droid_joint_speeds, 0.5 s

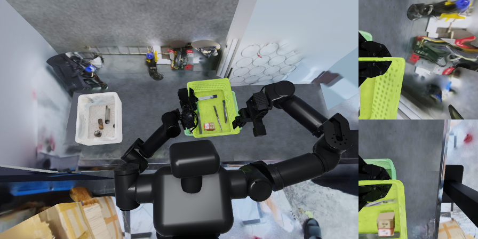R joints 59 -105 -54 -109 10 -62 60, 299 -273 162, -11 23 -97, -4 97 23, 6. L joints -26 12 -45 -115 64 30 73, 524 -35 166, 86 -9 -50, 4 -97 24, 6. Camera -7 31 1212, 32 0 -95, -4 -100 -1

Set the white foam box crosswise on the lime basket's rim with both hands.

[0.00, 0.01, -0.01, 0.00, 0.01, 0.00, 0.00, 0.64, -0.03, 0.03, -0.02, 0.00, 0.06, -0.02, 0.01, 0.65]
